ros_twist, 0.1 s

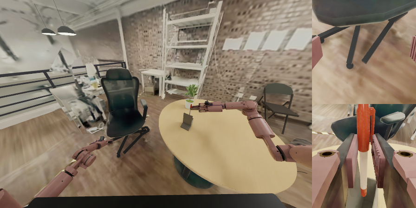R 636 -302 219, 43 83 -35, 90 -40 15, 14. L 589 444 -107, 76 1 -65, 0 -100 -2, 81. Base. Camera 54 1 611, 86 -1 -52, -1 -100 0

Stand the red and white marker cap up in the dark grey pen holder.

right_twist: {linear: {x: 0.011, y: 0.009, z: -0.031}, angular: {x: 0.00, y: -0.05, z: 0.02}}
right_gripper: {position: 0.000}
left_twist: {linear: {x: 0.000, y: 0.000, z: 0.000}, angular: {x: 0.00, y: 0.00, z: 0.00}}
left_gripper: {position: 0.081}
cmd_vel: {linear: {x: 0.000, y: 0.000}, angular: {z: 0.00}}
